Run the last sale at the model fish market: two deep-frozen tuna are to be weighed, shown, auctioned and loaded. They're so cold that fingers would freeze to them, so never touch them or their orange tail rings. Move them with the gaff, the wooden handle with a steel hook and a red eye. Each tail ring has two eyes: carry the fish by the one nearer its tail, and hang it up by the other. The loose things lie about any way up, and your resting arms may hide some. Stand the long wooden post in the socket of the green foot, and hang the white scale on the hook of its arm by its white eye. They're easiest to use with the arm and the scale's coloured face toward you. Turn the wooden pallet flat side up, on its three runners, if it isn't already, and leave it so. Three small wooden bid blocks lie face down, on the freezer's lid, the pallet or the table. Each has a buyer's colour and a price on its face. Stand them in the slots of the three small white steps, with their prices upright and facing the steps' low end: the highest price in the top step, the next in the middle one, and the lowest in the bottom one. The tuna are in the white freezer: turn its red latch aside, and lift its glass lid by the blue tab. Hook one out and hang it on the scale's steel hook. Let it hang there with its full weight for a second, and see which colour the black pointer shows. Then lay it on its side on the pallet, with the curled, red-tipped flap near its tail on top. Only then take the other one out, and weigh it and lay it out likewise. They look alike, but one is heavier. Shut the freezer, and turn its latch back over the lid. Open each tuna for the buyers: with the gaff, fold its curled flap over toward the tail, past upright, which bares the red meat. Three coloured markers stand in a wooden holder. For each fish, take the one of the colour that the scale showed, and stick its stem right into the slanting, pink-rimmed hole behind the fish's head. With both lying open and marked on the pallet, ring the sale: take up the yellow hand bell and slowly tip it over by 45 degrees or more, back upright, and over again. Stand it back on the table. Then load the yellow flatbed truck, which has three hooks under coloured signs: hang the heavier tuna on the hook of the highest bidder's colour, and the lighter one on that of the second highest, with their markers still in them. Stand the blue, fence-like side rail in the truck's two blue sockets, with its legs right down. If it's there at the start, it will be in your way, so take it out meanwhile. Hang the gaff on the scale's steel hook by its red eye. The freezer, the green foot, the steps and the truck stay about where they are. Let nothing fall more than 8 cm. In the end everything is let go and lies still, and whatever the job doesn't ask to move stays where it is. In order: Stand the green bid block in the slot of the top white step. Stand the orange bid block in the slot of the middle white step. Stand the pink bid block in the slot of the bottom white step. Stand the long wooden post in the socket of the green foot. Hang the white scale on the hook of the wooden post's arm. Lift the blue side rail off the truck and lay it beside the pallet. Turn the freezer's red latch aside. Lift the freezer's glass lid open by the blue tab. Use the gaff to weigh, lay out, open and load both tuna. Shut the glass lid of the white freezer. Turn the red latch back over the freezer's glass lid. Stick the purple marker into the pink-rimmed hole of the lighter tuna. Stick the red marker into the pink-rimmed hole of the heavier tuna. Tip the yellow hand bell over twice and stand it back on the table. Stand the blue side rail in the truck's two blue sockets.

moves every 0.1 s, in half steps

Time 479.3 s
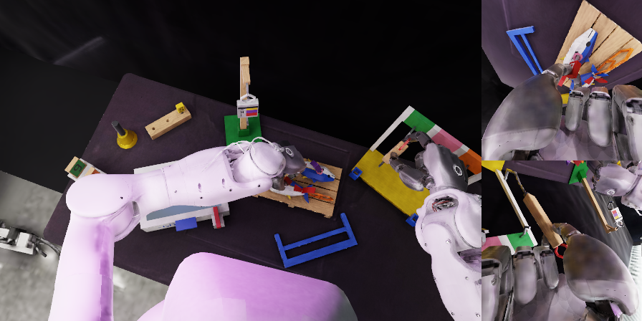C570 R582690326463573557428515433017e609674203 L527734321499599489560510580011e430673290

L498506500
L498504500
L498504500
L498504500
L498502500
L498502500
L496504501
L496504501
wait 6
L498502500500500500526
L498502500500500500526
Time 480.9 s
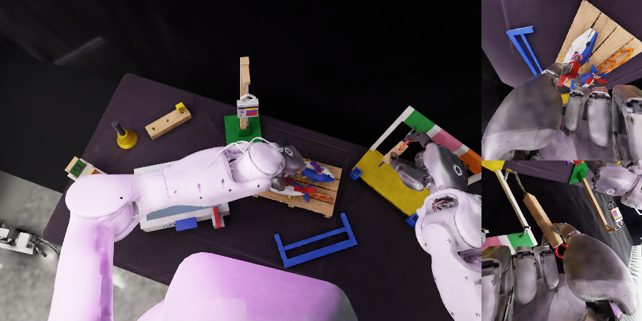C570 R582690326463573557428515433017e609674203 L527734321500599489560509579015e430673290

L498502500500500500516
hold
hold
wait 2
L504488499
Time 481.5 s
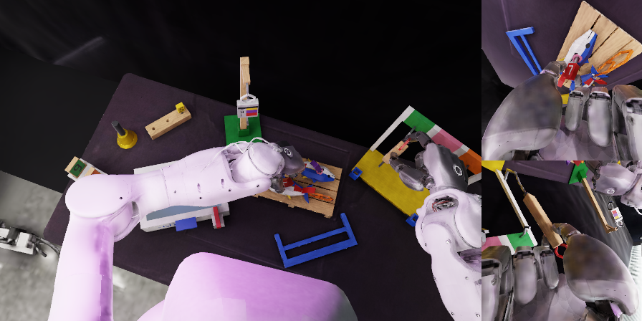C570 R582690326463573557428515433017e609674203 L527734321500599489560509579031e430673290

L506476499
L506474501
L506478501
L506478499
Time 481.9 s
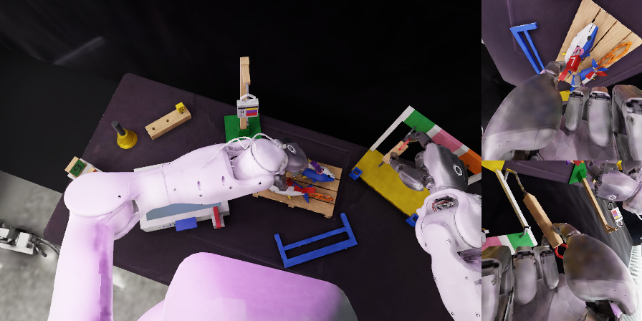C570 R582690326463573557428515433017e609674203 L528730321500599489560509579031e430671291

L506474499
L506474501
L504484499
L502496500
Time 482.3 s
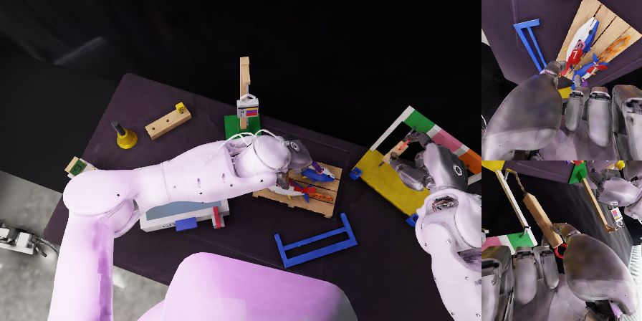C570 R582690326463573557428515433017e609674203 L529725321500599489560509579031e431670291

hold
hold
hold
L483506506500498502500e487506497
L436520524505494503500e453518485
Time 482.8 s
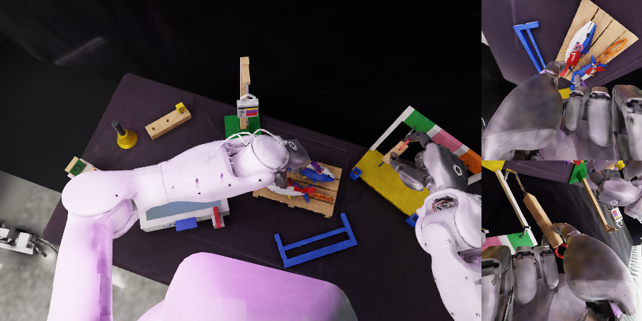C570 R582690326463573557428515433017e609674203 L528725322499599489560509580031e430670291

L380534541510490508500e414528469
L351538546513486511500e399528458
L357532539513488513500e409518456
L400520522509492512500e441508469
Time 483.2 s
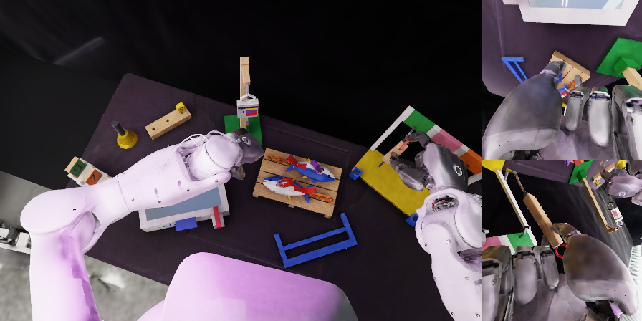C570 R582690326463573557428515433017e609674203 L498733331492600499552505585031e410676283

L461508507503496505500e478502487
L494502501
hold
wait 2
L458504531503490505500e488498495
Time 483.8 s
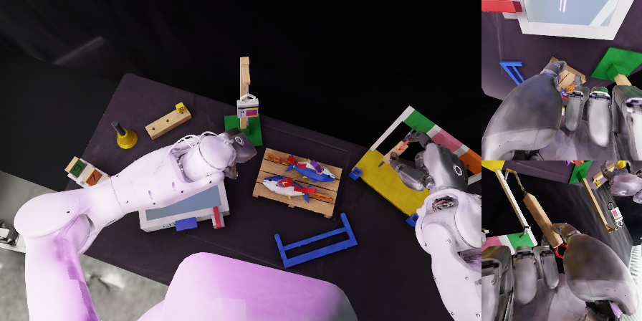C570 R582690326463573557428515433017e609674203 L495733332490600500551505586031e408676282

L347512599511468522500e460492479
L218510644519444543500e431484463
L312502582511462528500e457488475
L290488561509460531500e456484471
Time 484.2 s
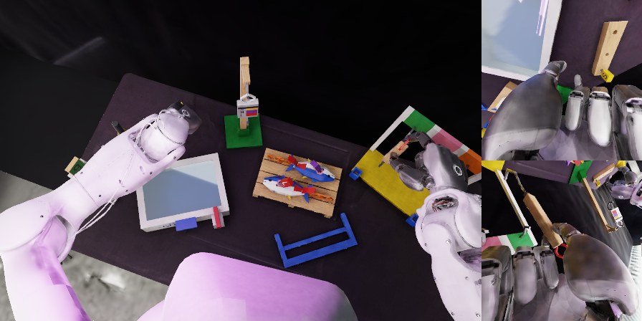C570 R582690326463573557428515433017e609674203 L449734355466594503519504598031e397673276

L202472568513446544500e443476460
L265468534508458533500e455478468
L413486505503486512500e482492486
L485498499
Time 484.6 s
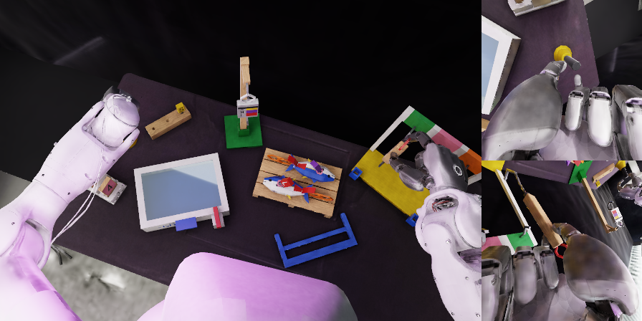C570 R582690326463573557428515433017e609674203 L412730362449586498496500600031e390670271

hold
hold
hold
L498506499
L496510499
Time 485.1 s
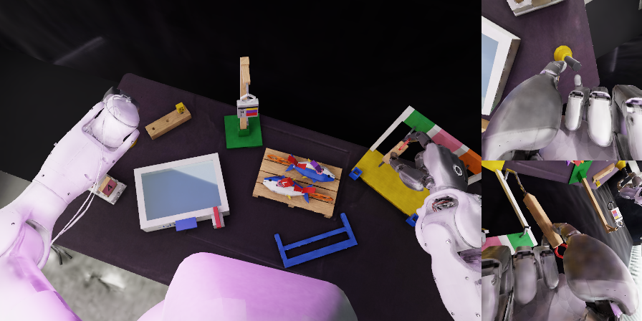C570 R582690326463573557428515433017e609674203 L412730362449586498497500600031e390670270

L493510498
L493510498e497484505
L498506499e498480507
L496502501
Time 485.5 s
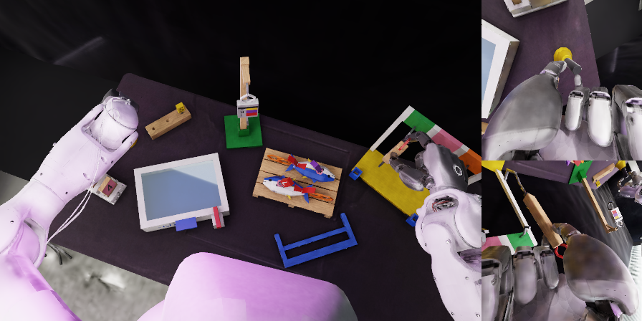C570 R582690326463573557428515433017e609674203 L411732361449586498497500600031e389668271

L496506501
L496508499
L498508499
L496508499
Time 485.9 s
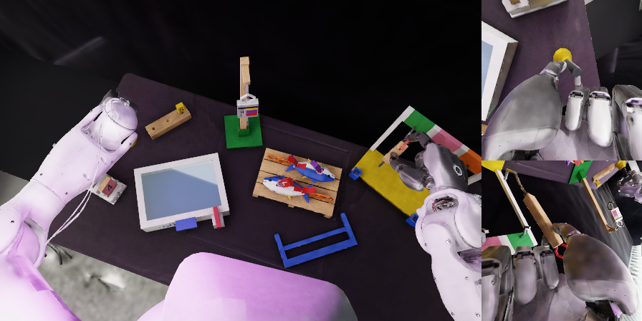C570 R582690326463573557428515433017e609674203 L410734361449586498496500600031e389668271

L496506499e499490504
L498506499e499488504
L496504501
L498504500
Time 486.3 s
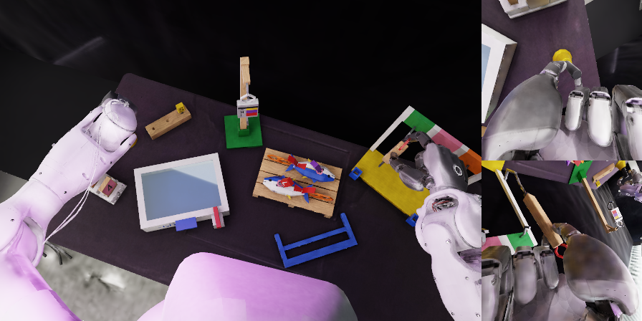C570 R582690326463573557428515433017e609674203 L409735361449586498497500600031e389667271

L498506499
L498508499
L496508499
L496506501
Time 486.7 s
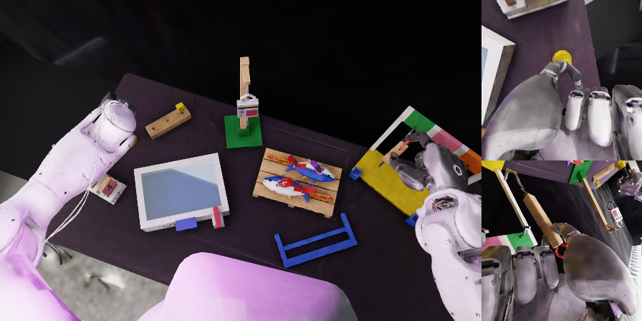C570 R582690326463573557428515433017e609674203 L409736361449586498496500600031e389667271

L498504500500500500467
L502502500500500500467
L501500498500500500487
L500500498500500500487
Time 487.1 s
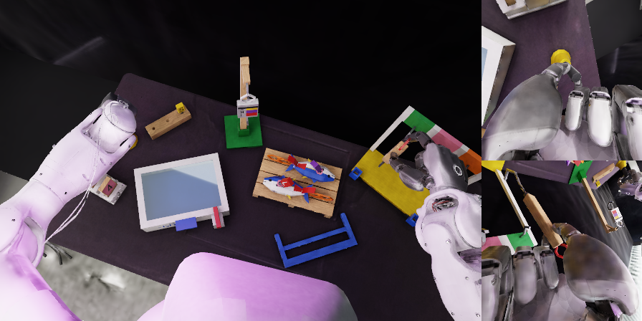C570 R582690326463573557428515433017e609674203 L409737361449586499497500600017e389667271

L498500500498498500487
hold
hold
hold
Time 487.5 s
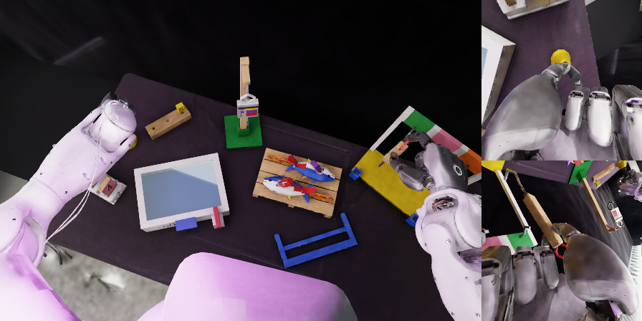C570 R582690326463573557428515433017e609674203 L408736361449586498496500600017e389667271

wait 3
L500488500
L500476500
L500472500
L500474500
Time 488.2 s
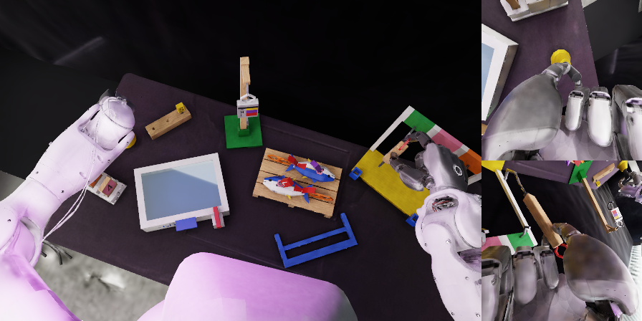C570 R582690326463573557428515433017e609674203 L409732361449586497496501600017e388665271

L498474500506500490490
L498472500512500481490
L496484501507500488490
L498496500507500488490
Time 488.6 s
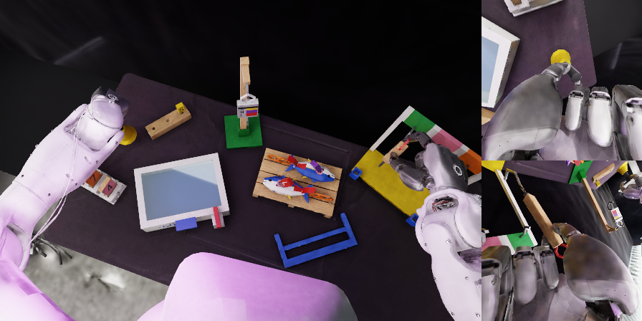C570 R582690326463573557428515433017e609674203 L409728361458591503496495600017e384663267

L500500500511500479490
L496500501511500479490
L498500500511500479490
L498500500511500479490
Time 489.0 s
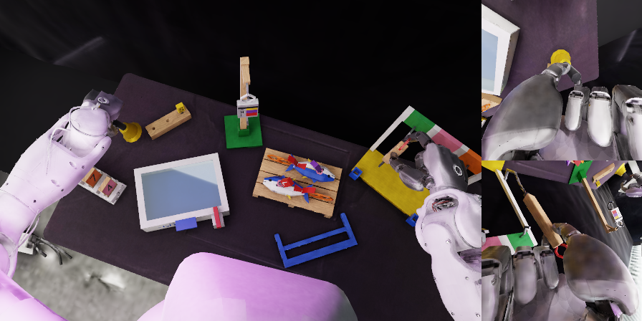C570 R582690326463573557428515433017e609674203 L409728361474596511495487599017e380661263

L496498499511500479490
L498498499513500478490
L498500500511500479490
L498500500509500479490
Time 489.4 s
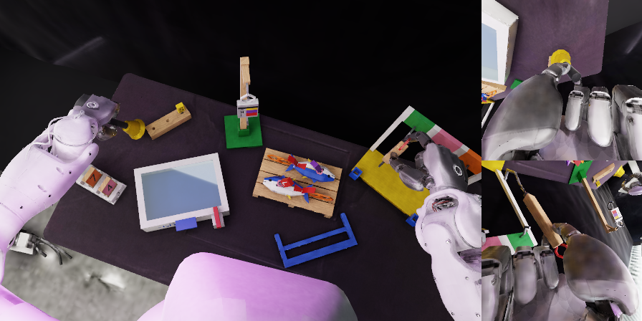C570 R582690326463573557428515433017e609674203 L409728361491598519492480598017e378659259

L498500500511500479490
L498500500513500478490
L498500500513498476490
L498500499511498477490
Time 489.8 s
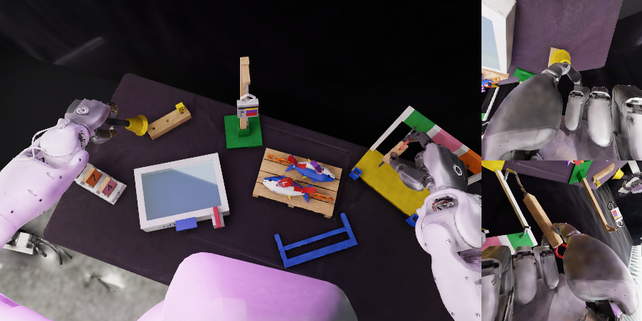C570 R582690326463573557428515433017e609674203 L409728361508596529487473595017e376658256

L500500498511500479490
L500498500511500479490
L498500500513500478490
L498500500513500478490
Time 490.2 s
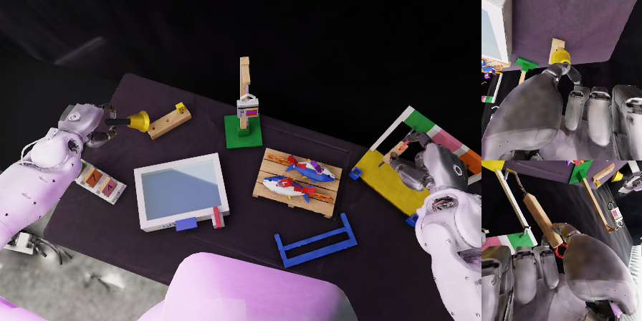C570 R582690326463573557428515433017e609674203 L409728361522591536483467593017e375658255

L500500500511500479490
L500500500505500488490
hold
hold
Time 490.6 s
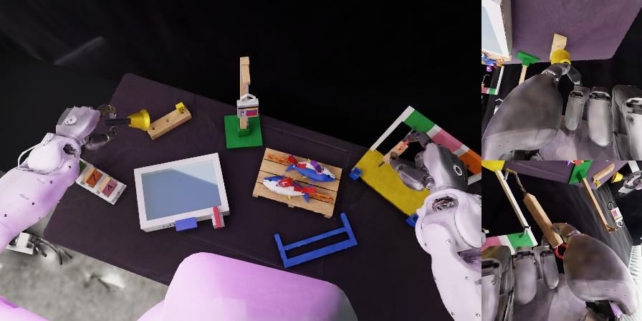C570 R582690326463573557428515433017e609674203 L409728361530586540479465591017e375659254

hold
L500500502495500512490
L500500500489500521490
L500498500487500524490
L499498502488500526490
